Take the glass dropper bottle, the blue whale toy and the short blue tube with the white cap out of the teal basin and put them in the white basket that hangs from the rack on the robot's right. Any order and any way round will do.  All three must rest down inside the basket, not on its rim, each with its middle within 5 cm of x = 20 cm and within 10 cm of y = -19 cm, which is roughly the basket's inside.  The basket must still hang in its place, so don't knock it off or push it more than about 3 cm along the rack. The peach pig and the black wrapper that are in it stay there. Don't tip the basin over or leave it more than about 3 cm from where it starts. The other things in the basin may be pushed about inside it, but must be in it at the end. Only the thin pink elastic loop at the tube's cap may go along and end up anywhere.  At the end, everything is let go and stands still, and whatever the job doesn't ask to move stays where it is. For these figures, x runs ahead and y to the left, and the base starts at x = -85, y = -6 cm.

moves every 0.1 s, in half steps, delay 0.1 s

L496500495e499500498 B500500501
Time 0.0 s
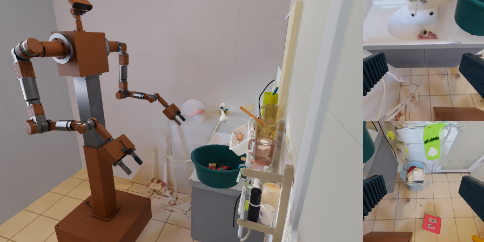C520 R444643472568568473466498406088e319606514 L499655659570568476465502406088e376608710 E500543

L484506485504500505500e500500496
L471506473509498507500e505502490
L459500460512496508500e503502484
L450492452514496508500e504502477
L446476452517492504500e505502474
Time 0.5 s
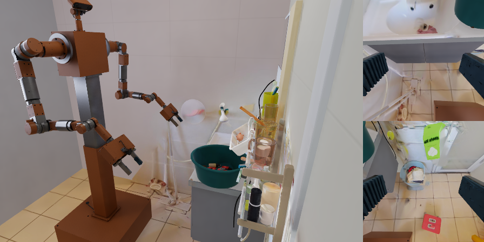C520 R444643472568568473466497406088e319606514 L492655653567572483467508406088e376608707 E500543

L442460453515486501500e506502470
L443442457512482493500e505502468
L442426466510478488500e503500467
L441410473506472483500e504500464
L437398479500470478500e504500464
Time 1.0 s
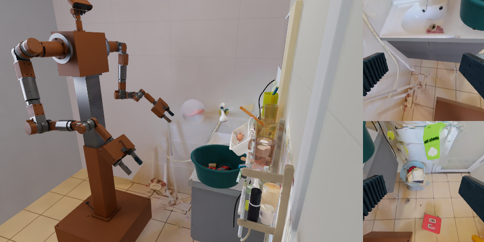C520 R444643472568568473466498406088e319606514 L477638643572569505487521403088e377609699 E500543

L435394486493470477500e503498467
L434398495488468474500e501498468
L437408502486470475500e500498470
L441420507485474478500e499498475
L447436507485478482500e499498481
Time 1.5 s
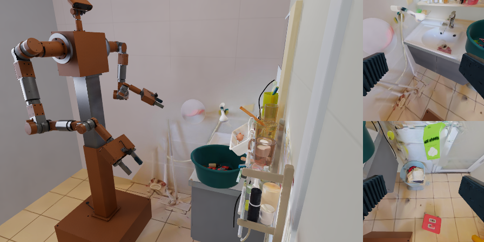C520 R444643472568568473466498406088e319606514 L460610643582552524521511403088e378608691 E500543

L460456507487484488500e499498485
L476478505493492492500e500500494
L490494502e500500500
hold
hold
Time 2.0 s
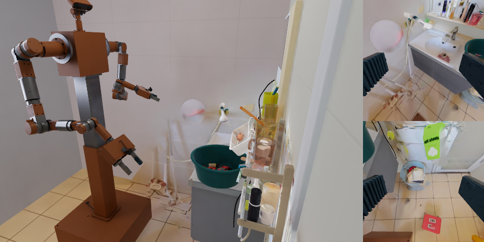C520 R444643472568568473466498406088e319606514 L453602644584547528531501405088e378608687 E500543

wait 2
B505502495
B509503489
B514505484
B516507483
B517507481
B517508481
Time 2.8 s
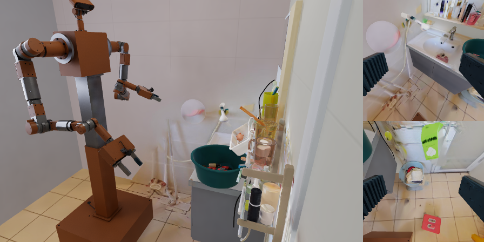C520 R444643469568568472464498407088e320606515 L456602641584547526529501404088e383608686 E500543

B517508480
B517508480
B517508480
B517507480
B516507480
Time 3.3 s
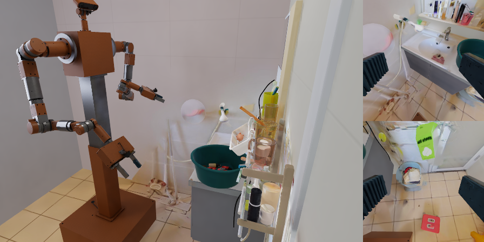C520 R443643465566568469459498409088e321606516 L464602636585547522525501403088e392608684 E500543

B516507480
B516507480
B517508480
B517508480
B517508480
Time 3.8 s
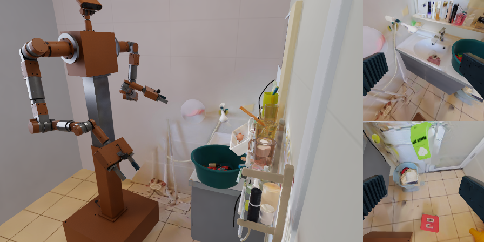C520 R441643460565568465455498411088e322606517 L470602629586547518520501402088e401608682 E500543

B517508480
B517507480
B517507480
B517507480
B517508480
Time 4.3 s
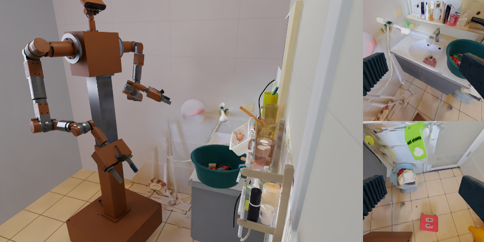C520 R440643455563568462451498413088e323606518 L477602623587547514515501401088e411608679 E500543

B516508480
B516508480
B516507480
B517507480
B517507480
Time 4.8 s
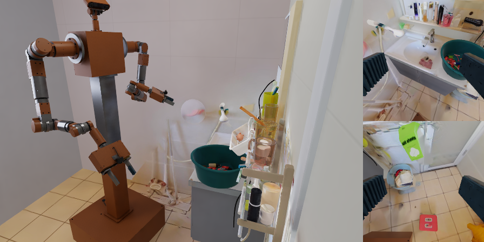C520 R438643451561568459446498416088e325606519 L483602616588547509510501401088e420608675 E500543

B517508480
B517508480
B516508480
B516507480
B516507480
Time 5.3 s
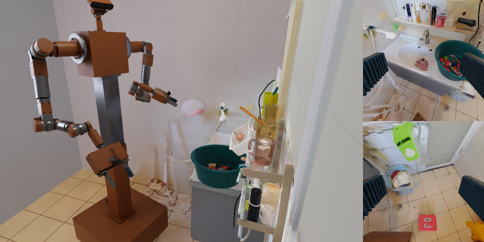C520 R435643446559568456442498418088e326606520 L489602609588547505505501400088e429608671 E500543

B517507480
B517508480
B517508480
B517508480
B516508480
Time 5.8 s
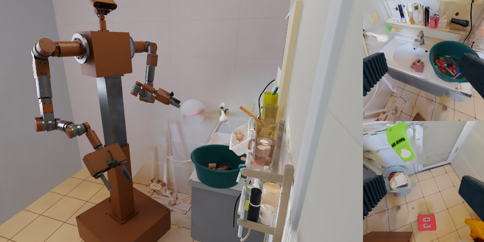C520 R433643441557568454438498421088e327606520 L495602602588547501500501400088e437608667 E500543

B516507480
B516507480
B517507480
B517508480
B517508480
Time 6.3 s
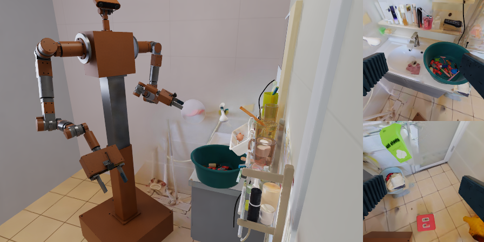C520 R430643437554568451435498424088e329606521 L500602595588547496495501400088e445608662 E500543

B517508480
B516508480
B516507480
B516507480
B516507480
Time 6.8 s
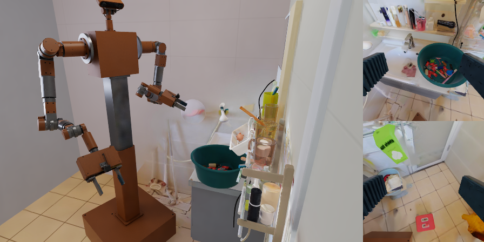C520 R428643433552568448431498428088e330606522 L505602587588547492491501400088e454608657 E500543

B517507480
B517507480
B517507480
B517507480
B517507480
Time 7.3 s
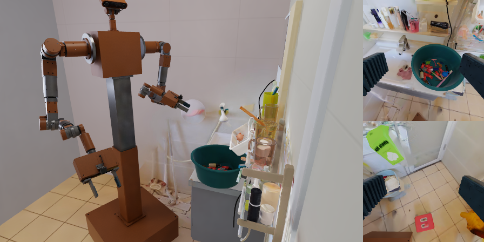C520 R425643429549568446428498431088e332606523 L509602579587547488486501401088e462608652 E500543

B517506480
B517506480
B517506480
B517506480
B517506480
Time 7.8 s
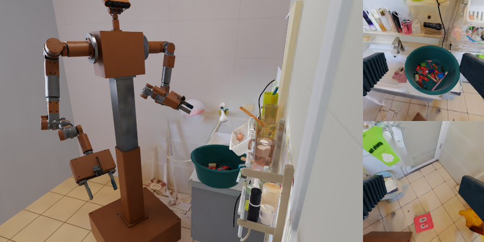C520 R421643425547568443424498435088e333606523 L513602571587547483481501402088e469608646 E500543

B517506480
B517506480
B517506480
B518506480
B518506480
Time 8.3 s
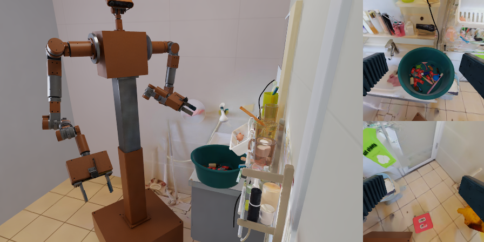C520 R418643422544568441421498439088e335606524 L517602563586547479476501403088e477608639 E500543

B518506480
B517506480
B517506480
B517506480
B517506480
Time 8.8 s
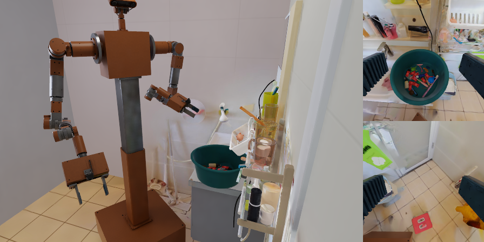C520 R414643418541568439418498442088e336606524 L520602554585547475471501404088e484608633 E500543

B517506480
B517506480
B517506480
B518506480
B518506480
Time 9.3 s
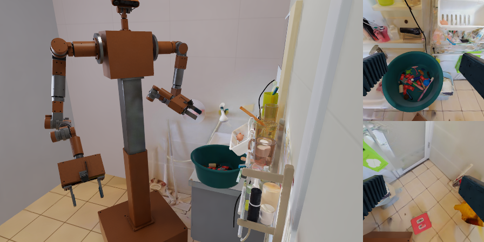C520 R411643415538568437416498447088e338606524 L523602545583547471467501406088e490608626 E500543

B518506480
B517506480
B517506480
B517506480
B513504485
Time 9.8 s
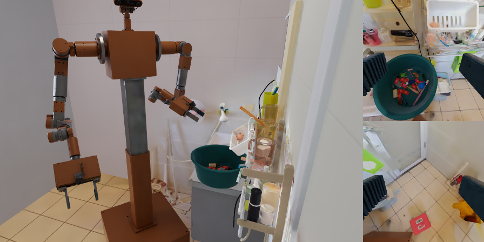C520 R407643411535568435413498451088e339606525 L525602536582547467462501407088e496608618 E500543

B508502491
hold
hold
hold
hold
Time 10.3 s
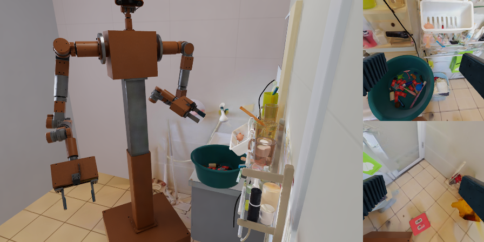C520 R405643410533568435412498453088e340606525 L526602532581547465460501408088e499608615 E500543

hold
L505510498502498501500e501500498
L517534493508496502500e505500498
L534566491518494505500e513500498
L553596494525492509500e520500497
L571622503527486514500e526498498
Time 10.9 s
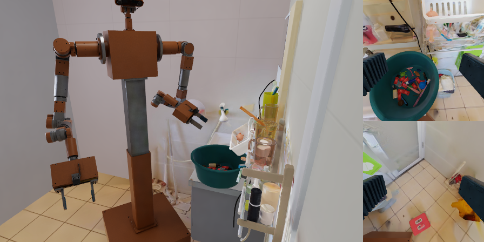C520 R405643410533568435412498453088e339606525 L531613531580553473463509408088e501608614 E500543

L583644523530478520500e529498497
L589658546532472526500e530498495
L588662569530468529500e530496498
L576656587525462534500e529496497
L560644601522458536500e527496496
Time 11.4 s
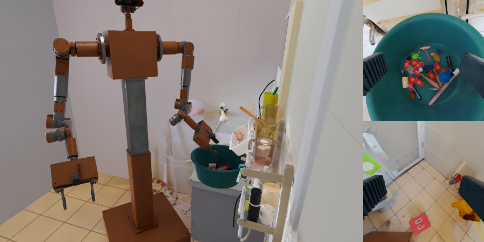C520 R404643410533568435412498453088e339606525 L552655543566574509481529406088e508607614 E500543

L540626605518456534500e524496497
L521606597513456532500e522496496
L507582578508462527500e517496498
L499556558505472521500e512498499
L497530532501484512500e506500501
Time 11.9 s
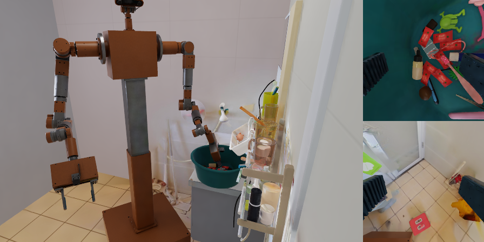C520 R404643410533568435412498453088e339606525 L559685567532587539506539408088e514606613 E500543

L499510511501494503500e502500501
hold
hold
hold
hold
L500510504502500505481
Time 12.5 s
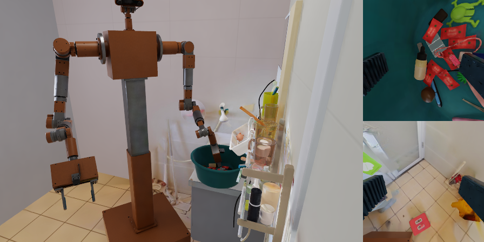C520 R404643410533568435412498453088e339606525 L559688570527587541509540409088e515606612 E500543

L502522510504502509481
L503524511506502510490
L501524512505502512476
L502522510505502512477
L503522511506500510486
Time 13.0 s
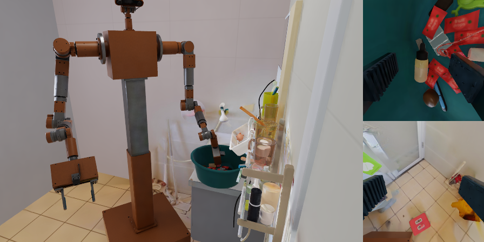C520 R404643410533568435412498453088e339606525 L559694573519588544504544410058e518605610 E500543

L503516508505500507500
L503516508503502506482
L502522510504502509484
L502524513504502509492
L503514506
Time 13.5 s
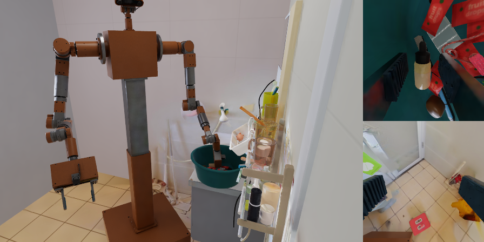C520 R404643410533568435412498453088e339606525 L559700576513587548499548412036e521604606 E500543

L503514508
L501520512502500501500
L502514510
L502510505
L501514507
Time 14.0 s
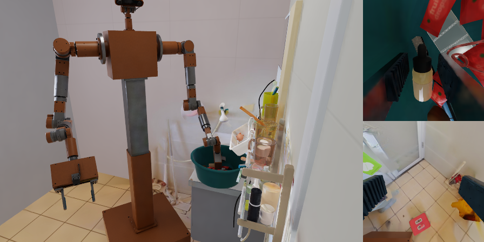C520 R404643410533568435412498453088e339606525 L559704578512587549498549413034e522603605 E500543

L502508505500500500466
L503500499500500500467
L499500502500500500475
L499500502500500500475
L499502502500500500475
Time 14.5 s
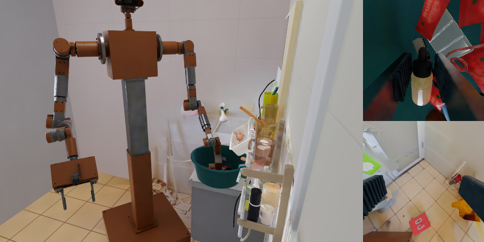C520 R404643410533568435412498453088e339606525 L560705578512587548498549413026e523603605 E500543

L498482495
L498462490
L496436482
L495410475
L496448487
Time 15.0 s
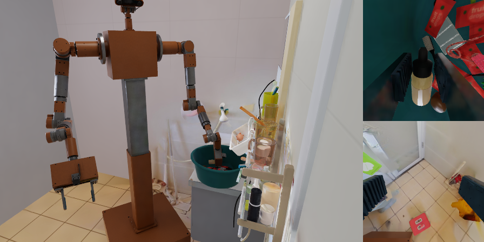C520 R404643410533568435412498453088e339606525 L559694575511587548498549413026e522604607 E500543

L499490493
hold
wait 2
L494476472497504494490
L489452443491508486490
L485442425487510482490
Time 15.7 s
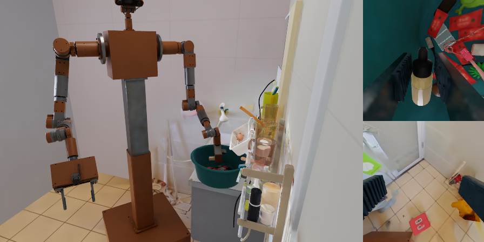C520 R404643410533568435412498453088e339606525 L559686571516587547498547412026e520604607 E500543

L485436420487512482490
L484436419487512482490
L483436421487512482490
L485434420487512482490
L488432419486512479490
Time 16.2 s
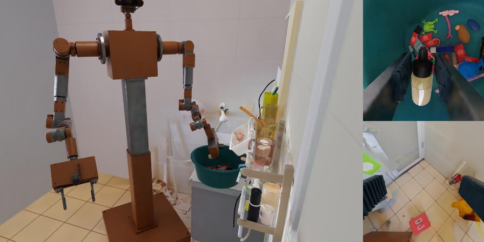C520 R404643410533568435412498453088e339606525 L555668549536587533496537407026e514604602 E500543

L488430419486512479490
L487430421487512482490
L490430420487512482490
L492428421487512482490
L492428421488512480490
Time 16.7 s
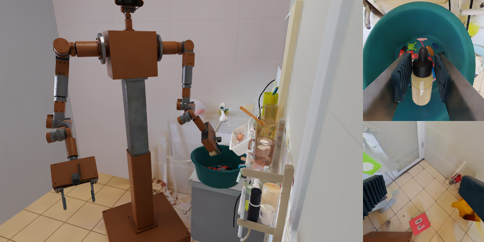C520 R404643410533568435412498453088e339606525 L552649528555582517491527404026e511601592 E500543

L490428420486510479490
L489428422485510481490
L489428422487512482490
L492428421488512480490
L492426421486512479490
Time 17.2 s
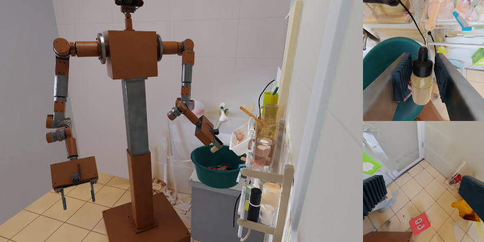C520 R404643410533568435412498453088e339606525 L550630507571571501484517403026e510595581 E500543

L490426420485512481490
L491426423487512482490
L508424428488512480490
L526422432488510480490
L545424444489510483490
